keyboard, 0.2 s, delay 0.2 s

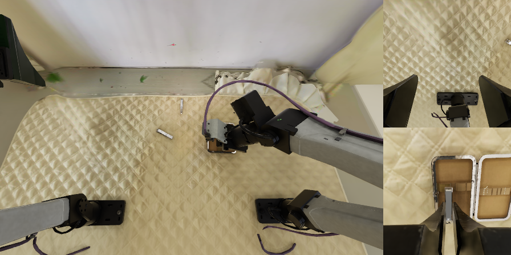R 126 525 150, -48 88 7, 7 -3 100, 9. L -362 255 213, 0 88 48, 100 0 2, 87. Camera 563, 1 92 39, 100 -1 0

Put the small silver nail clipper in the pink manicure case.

R> d1 x9
